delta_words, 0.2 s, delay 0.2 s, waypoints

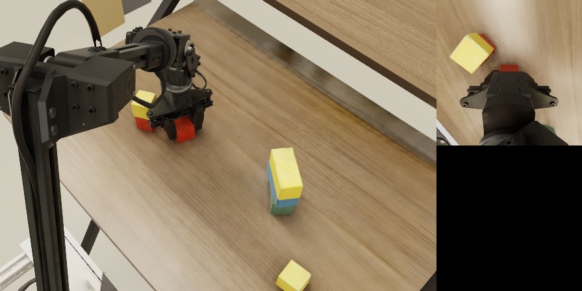R -54 572 454, 0 100 0, 89 0 46, 29. Camera 592, 0 81 59, 100 0 0

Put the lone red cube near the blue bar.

R right 2 up 18 away 5 cw 1 close 19
